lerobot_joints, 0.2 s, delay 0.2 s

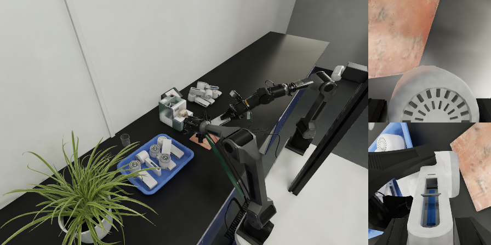R joints 39 91 -64 -4 21 71, 340 -17 193, 61 43 -67, -23 -71 -66, 20. L joints -14 119 -88 -55 60 -8, 408 31 127, 9 -74 -66, 31 -61 73, 57. Camera 0 741 842, 48 -60 -64, -78 -62 0
{"right_j1.pos": 39.1, "right_j2.pos": 91.2, "right_j3.pos": -63.7, "right_j4.pos": -3.5, "right_j5.pos": 21.3, "right_j6.pos": 70.8, "right_grip.pos": 21, "left_j1.pos": -14.0, "left_j2.pos": 119.5, "left_j3.pos": -88.3, "left_j4.pos": -55.1, "left_j5.pos": 59.9, "left_j6.pos": -7.8, "left_grip.pos": 59}

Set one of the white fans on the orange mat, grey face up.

{"right_j1.pos": 38.7, "right_j2.pos": 91.3, "right_j3.pos": -62.9, "right_j4.pos": -3.2, "right_j5.pos": 20.0, "right_j6.pos": 70.4, "right_grip.pos": 0, "left_j1.pos": -14.0, "left_j2.pos": 119.3, "left_j3.pos": -88.3, "left_j4.pos": -54.7, "left_j5.pos": 59.8, "left_j6.pos": -8.4, "left_grip.pos": 99}
